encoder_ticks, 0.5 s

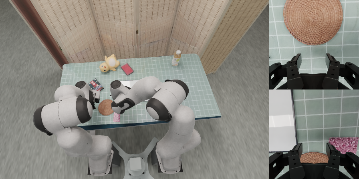R joints 20 17 23 -136 -12 152 99, 362 116 71, 0 4 -100, -100 2 0, 49. L joints 1 -1 10 -161 -4 159 60, 368 323 70, 0 -2 -100, -100 1 0, 50. Camera -139 -21 1235, 48 1 -88, -3 -100 -2
2275,2247,2315,505,1914,3783,3176,49,2059,2037,2161,220,2004,3863,2734,50

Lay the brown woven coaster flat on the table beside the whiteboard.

2299,2279,2301,534,1889,3785,3206,50,2058,2066,2163,228,1968,3879,2775,50
